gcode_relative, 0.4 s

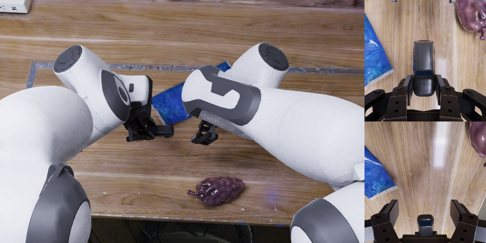R 486 1 163, 0 42 -91, -100 1 0, 64. L 483 119 147, 2 -41 -91, -100 -2 -1, 27. Camera -17 18 1144, 46 2 -89, 4 -100 0

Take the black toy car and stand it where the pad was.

T1 G91 G1 X0.3 Y-46.4 Z25.2 A0.0 B0.0 C0.0 S63.3
T2 G91 G1 X4.6 Y104.0 Z-31.3 A0.1 B0.1 C0.2 S0.0
